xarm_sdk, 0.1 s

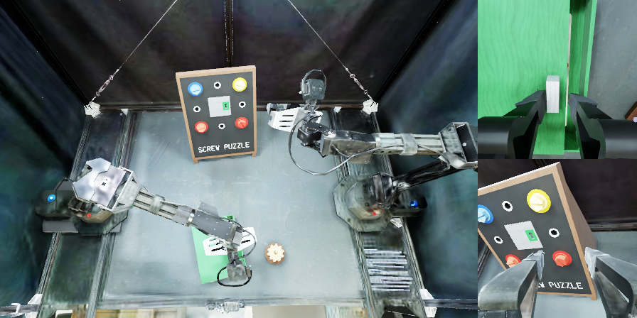R 193 -134 331, 81 42 -41, 26 -88 -40, 39. L -141 4 56, 0 1 -100, 25 -97 -1, 21. Camera -286 -20 962, 44 -1 -90, -1 -100 0
right.set_servo_cartesian([193.3, -133.6, 330.6, -135.5, -55.1, -22.6])
right.set_gripper_position(562)
left.set_servo_cartesian([-141.0, 3.6, 56.3, -179.7, -0.3, 14.3])
left.set_gripper_position(302)

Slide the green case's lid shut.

right.set_servo_cartesian([189.2, -125.1, 323.5, -137.4, -56.0, -20.0])
right.set_gripper_position(563)
left.set_servo_cartesian([-136.0, -15.4, 60.1, -180.2, 0.1, 14.2])
left.set_gripper_position(296)
